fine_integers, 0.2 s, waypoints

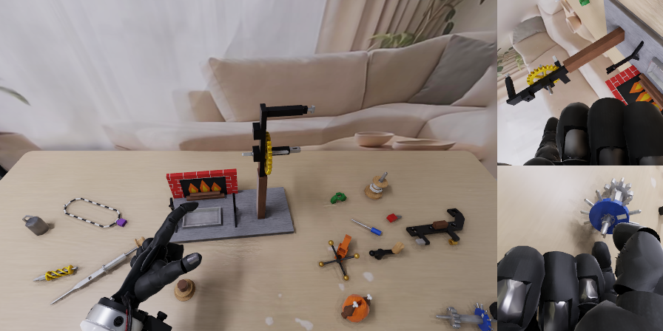R 306 -507 43, 33 93 -16, -23 24 94, 16, tips -6 -139 198, 11 -159 198, -4 -123 119, -5 -129 104, 21 -117 96. L 380 73 193, 26 -95 17, 95 23 -20, 94, tips -69 97 197, -43 217 202, -4 127 108, 4 136 94, 15 128 80. Camera 161 -10 622, 70 1 -72, 0 -100 -1
30610,-50658,4254,396,21213,17170,1613,-600,-13853,19783,1072,-15933,19812,-382,-12346,11947,-475,-12869,10377,2055,-11747,9649,37963,7305,19344,7916,12968,-12366,9399,-6860,9716,19733,-4328,21728,20175,-393,12727,10751,440,13589,9395,1483,12794,8016

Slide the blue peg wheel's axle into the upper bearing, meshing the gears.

30483,-50098,4146,398,21200,17185,1932,-547,-13892,19762,1100,-15870,19770,-382,-12346,11947,-478,-12872,10375,2054,-11748,9647,37964,7305,19345,7916,12968,-12366,9400,-6861,9715,19732,-4329,21728,20175,-393,12726,10751,440,13589,9395,1483,12794,8016
